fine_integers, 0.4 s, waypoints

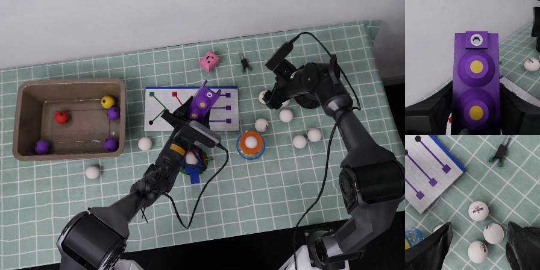R 428 -239 104, 23 20 -95, 64 -77 -1, 65. L 399 -21 144, 82 -52 -25, -58 -75 -32, 49. Camera 123 6 1002, 22 -3 -97, -14 -99 0
42804,-23867,10442,-28214,-10154,-4309,6508,39854,-2069,14431,21384,-10416,18280,4879

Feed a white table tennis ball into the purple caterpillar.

42595,-23917,8521,-28217,-10645,-3832,6572,39329,-4954,14848,19956,-9388,18874,3829
